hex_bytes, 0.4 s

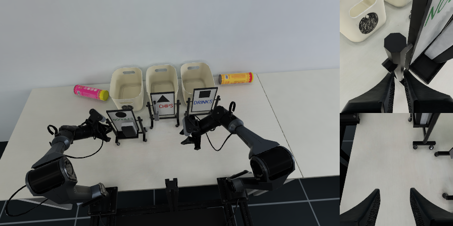R 41 768 365, -65 76 -6, -8 1 100, 43. L -328 802 435, 42 76 49, 77 0 -64, 13. Camera 941, -2 84 55, 100 3 0

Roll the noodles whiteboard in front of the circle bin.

80080080080080080095592E5C88EF8248027CFFFF
